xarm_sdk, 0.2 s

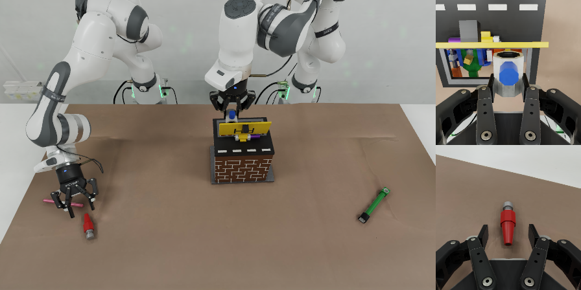R 714 -489 44, 79 37 -49, 42 -91 0, 62. L 475 7 271, -2 -1 -100, 5 -100 1, 37. Camera 1058 -40 876, -60 1 -80, 0 100 1
right.set_servo_cartesian([714.0, -488.6, 44.2, 179.9, -60.5, 25.0])
right.set_gripper_position(606)
left.set_servo_cartesian([475.5, 6.9, 270.7, 179.5, 1.4, 2.7])
left.set_gripper_position(357)

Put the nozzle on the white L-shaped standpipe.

right.set_servo_cartesian([714.1, -488.6, 44.2, 180.1, -60.4, 24.8])
right.set_gripper_position(605)
left.set_servo_cartesian([474.6, 7.4, 264.5, 179.4, 1.5, 2.4])
left.set_gripper_position(2)
